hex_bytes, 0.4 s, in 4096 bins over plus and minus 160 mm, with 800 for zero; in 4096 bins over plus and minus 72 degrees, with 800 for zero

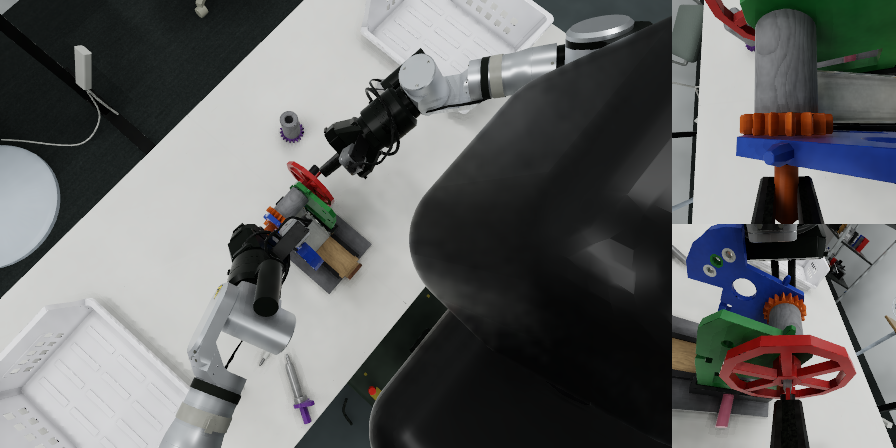R -20 766 264, -75 44 -49, -66 -51 55, 0. L -148 779 124, -8 78 62, 66 51 -55, 16. Camera 932, 0 98 19, 100 0 0

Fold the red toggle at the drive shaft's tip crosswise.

7CE80283C800800800FFF800800800800800800FFF
